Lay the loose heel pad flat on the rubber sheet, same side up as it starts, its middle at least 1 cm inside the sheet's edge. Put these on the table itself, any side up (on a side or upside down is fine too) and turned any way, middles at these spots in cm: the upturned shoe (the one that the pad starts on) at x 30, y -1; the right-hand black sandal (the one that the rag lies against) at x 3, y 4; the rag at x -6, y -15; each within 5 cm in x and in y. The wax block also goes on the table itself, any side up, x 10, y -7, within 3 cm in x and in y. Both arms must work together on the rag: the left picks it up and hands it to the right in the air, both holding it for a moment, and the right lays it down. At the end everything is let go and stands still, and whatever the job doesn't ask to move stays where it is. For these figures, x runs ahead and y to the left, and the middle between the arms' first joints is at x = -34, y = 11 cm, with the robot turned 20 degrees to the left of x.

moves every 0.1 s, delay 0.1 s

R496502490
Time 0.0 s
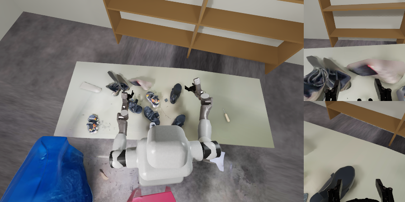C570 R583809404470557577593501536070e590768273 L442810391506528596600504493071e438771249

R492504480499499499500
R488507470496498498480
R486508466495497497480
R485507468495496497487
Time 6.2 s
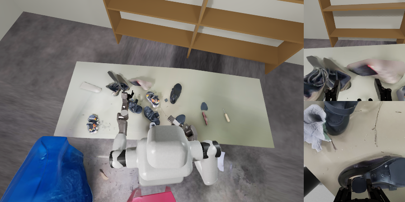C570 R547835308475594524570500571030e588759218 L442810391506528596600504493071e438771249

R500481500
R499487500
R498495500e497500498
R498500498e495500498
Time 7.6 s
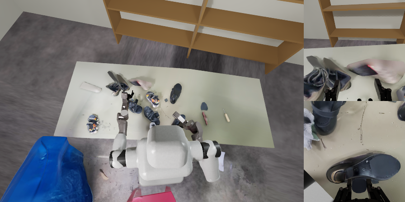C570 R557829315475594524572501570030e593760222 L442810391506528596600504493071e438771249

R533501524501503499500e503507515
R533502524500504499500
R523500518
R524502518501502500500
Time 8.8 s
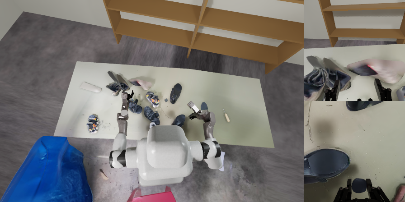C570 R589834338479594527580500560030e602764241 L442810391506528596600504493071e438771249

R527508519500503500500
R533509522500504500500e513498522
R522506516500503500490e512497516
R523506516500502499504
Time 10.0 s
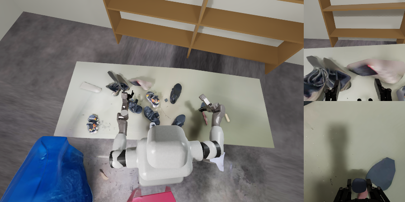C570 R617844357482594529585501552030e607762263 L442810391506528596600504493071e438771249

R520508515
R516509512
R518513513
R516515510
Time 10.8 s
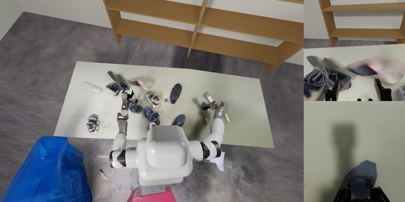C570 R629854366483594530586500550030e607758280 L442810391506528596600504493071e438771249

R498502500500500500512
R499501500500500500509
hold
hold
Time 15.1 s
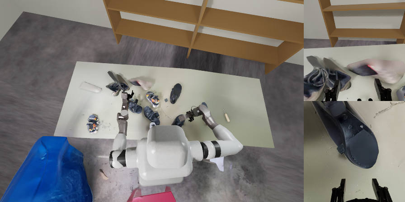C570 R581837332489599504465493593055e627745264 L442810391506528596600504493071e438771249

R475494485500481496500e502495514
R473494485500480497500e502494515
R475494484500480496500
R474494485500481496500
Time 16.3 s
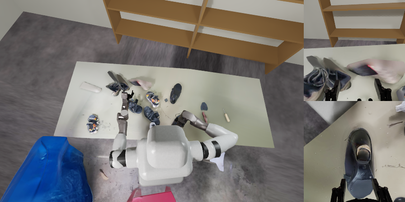C570 R556832315500600499421501562055e624746275 L442810391506528596600504493071e438771249

R492499496
R491499495
R491499495
R491499495e500494511
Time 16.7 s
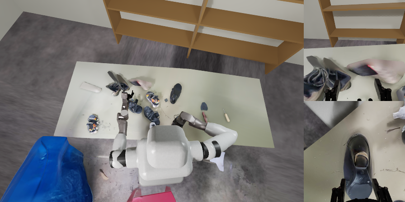C570 R554831313501600500421501562055e623745278 L442810391506528596600504493071e438771249

R492502496e500493514
R495503498
R497503499
R497502498
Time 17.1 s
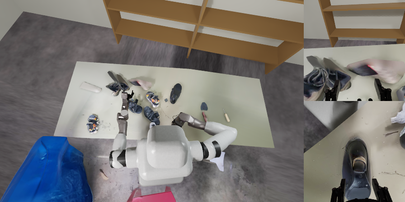C570 R551832312500600500421501561055e623743282 L442810391506528596600504493071e438771249

R498501499e500497505
R498501499e501496505
hold
hold
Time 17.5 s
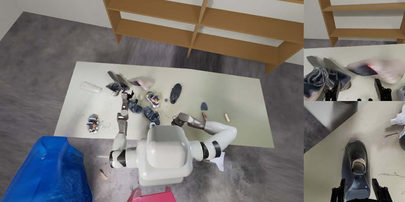C570 R551832312500600500421500561055e623743283 L442810391506528596600504493071e438771249

hold
R500508500
R500515500
R500519499
R499519497500501500500
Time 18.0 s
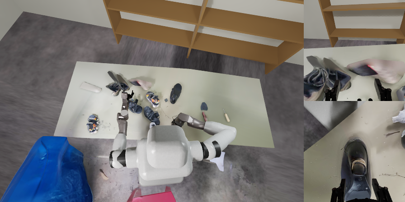C570 R551836313500600500421500561055e622744283 L442810391506528596600504493071e438771249

R499516498e496499509
R498513497e497497511
R500508501
R499506501
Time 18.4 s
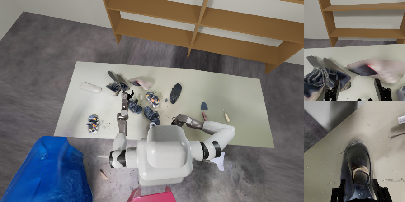C570 R551842312500600500422500562055e621744285 L442810391506528596600504493071e438771249

R498503500499500500460
R498501499499499501460
R498500499500499501460
R500501499500500500463
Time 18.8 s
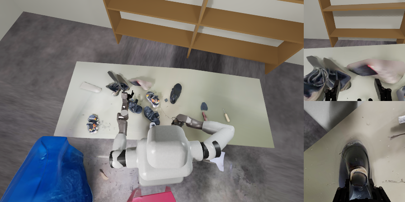C570 R551843312500600500421500562038e620744285 L442810391506528596600504493071e438771249

R500501499500500500463
R500500499500500500464
R500494499
R500488499
R500481500500500500465
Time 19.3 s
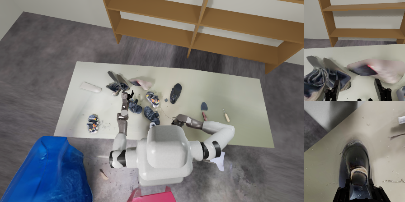C570 R551842312500600500421500562036e621744285 L442810391506528596600504493071e438771249

R499477502501500500465e506486509
R498485503501500501465e504488509
R499494504
R500498502
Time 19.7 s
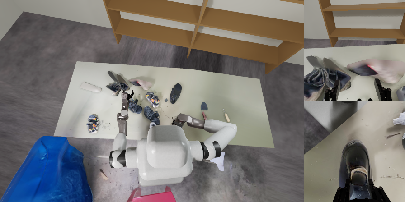C570 R551836312500600500422500562036e622740287 L442810391506528596600504493071e438771249

hold
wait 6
R505500511
R510500522
R516500534501499499490
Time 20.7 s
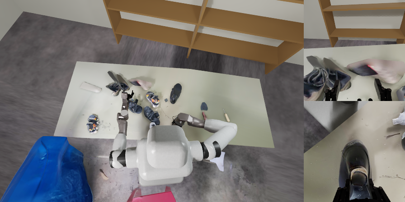C570 R552836313500600499421500561036e622739288 L442810391506528596600504493071e438771249

R517499537
R517499538501499500490
R517499539501498500490e499489514
R517500538e497489515
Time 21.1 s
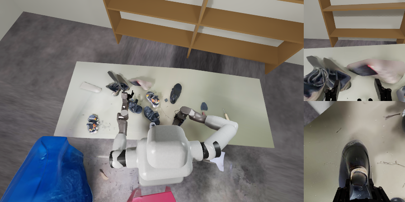C570 R557836326499600499419500559036e622737291 L442810391506528596600504493071e438771249

R518499539501498499490
R511499527
R510499527501498500490
R511500531
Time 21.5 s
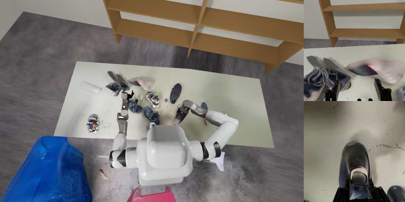C570 R563836338500600499417501556036e621734295 L442810391506528596600504493071e438771249

R515499538501498500490
R510499528
R509498527501499500490
R511499531501498500490e490494515
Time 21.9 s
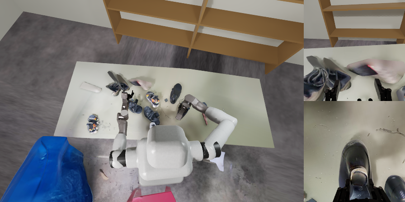C570 R568836349500600499415501553036e619733299 L442810391506528596600504493071e438771249

R515499538501498500490e488494518
R511499527
R510499526501499500490
R511500529500497500490
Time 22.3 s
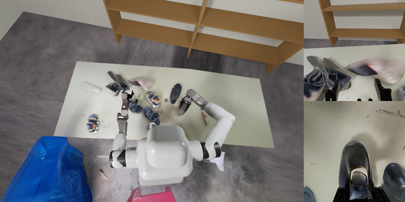C570 R573836361500600499414500550036e615732304 L442810391506528596600504493071e438771249

R514500533
R514501534501499499490
R514502534501498500490
R510501524
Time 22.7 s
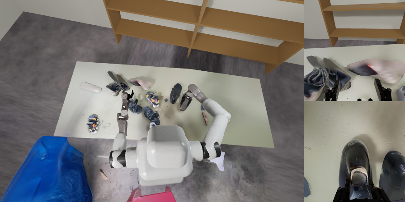C570 R578836373500600499412500547036e608732309 L442810391506528596600504493071e438771249

R509503521
R509506522
R509509521
R506510516
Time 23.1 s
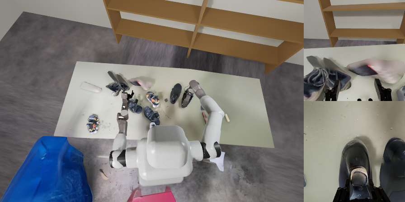C570 R582838381499600500411499546036e599733314 L442810391506528596600504493071e438771249

R502510507
R501508503
R501505501500500499525
R500503499499500499525
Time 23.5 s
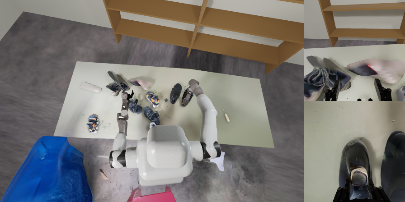C570 R583841384500600500412500547037e590734317 L442810391506528596600504493071e438771249

R500502499499500500521
R500501500500500500505
hold
hold
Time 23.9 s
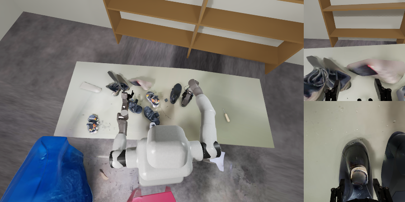C570 R583842384500600500412500547059e588734317 L442810391506528596600504493071e438771249

hold
R500492500
R499483500
R499474501
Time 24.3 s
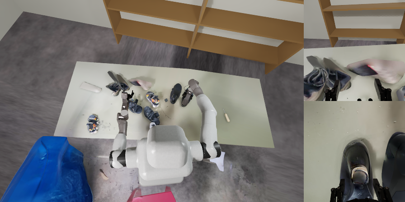C570 R583839384501600499412501547059e592733316 L442810391506528596600504493071e438771249

R500469502
R500480502
R499492503
hold
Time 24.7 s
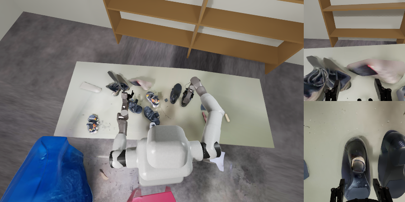C570 R583831384500600500412500547059e600730315 L442810391506528596600504493071e438771248

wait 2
R494493500500504501500 L505503490498501499500
R489486500500508502500 L509506479496502498500
R485486500501512503500 L513510470491505495500
R484489500501516503500 L514511467487507493500
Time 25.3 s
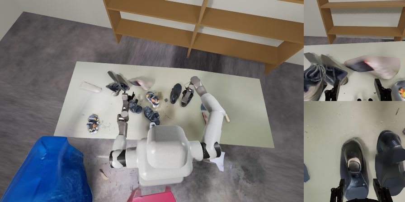C570 R580828384499600500416499554059e601730314 L445812386509532594600501490071e437771245

R488495499500511502500 L507505478491504496500
R488497498500511503500 L507504479491505495480
R485498498500516504500 L512507473487507493480
R482498498500518504478 L511508470485507493487
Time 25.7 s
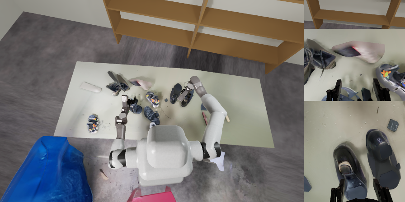C570 R575826384495600501429495570059e603730313 L450816376520546587598490483059e434769238

R483499498500518504478 L511507471485508492500
R483500498500518504486 L511506472485508492500
R485500497500518504500e503499499 L509506473485507493500
R484501497500518504500e503498499 L510506474485508492500
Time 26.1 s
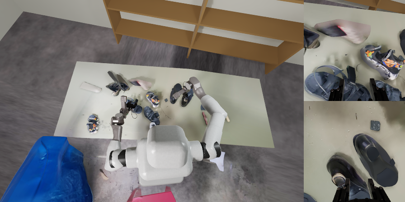C570 R566825384488599504454491588038e604732311 L456820362537562569593471476052e428767236

R487500499500517502500 L510506474485508492500
R486500499500517503500 L508506476485507493500
R484501498500518504500 L509506476485507493500
R484502498500518504500 L510507476485508492500
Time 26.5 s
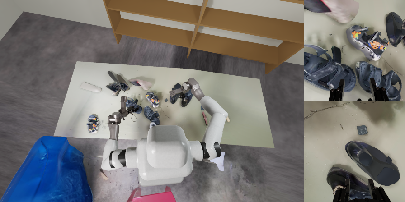C570 R561825384486599508479490597038e605733310 L461823351552570550585455474052e423765238

R484502498500518504500 L511507475485508492500
R484503498500518504500 L510508474484508493500
R482503497500517505500 L510508473484508493500e481489516
R482503497500517505500 L510508473485508492500e480487517
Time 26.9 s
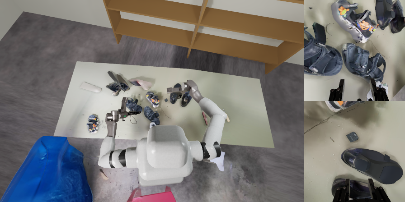C570 R556825384483598512507489599038e605736308 L467825340566570527576439477052e418762243

R483504497500518504500 L509510471485508493500
R482505497500518504500 L512510470484508493500
R481505497499518505500 L513510469484508492500
R482505497499517505500 L514511469485508493500e488489521
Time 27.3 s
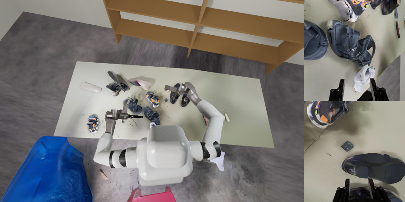C570 R551826384482597517530489595038e603740306 L471828329575566507566427482052e413759249

R483506498500517504500 L514512469485508494500e490489522
R488505497500511503500 L508509479490505497500
R487506497500511503500 L509509482495502498500
R487507499500516503500 L514510479497502498500
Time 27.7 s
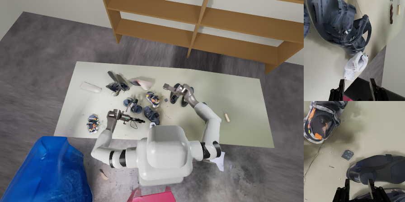C570 R546828384482596521550491586038e599746303 L476832319579560490559420490052e411756255

R482510497499518505500 L518513478498502499500e501502495
R482512496499518505500 L517512484e501501497
R484515497499518505500 L512510490
R484516496499518505500 L509507494
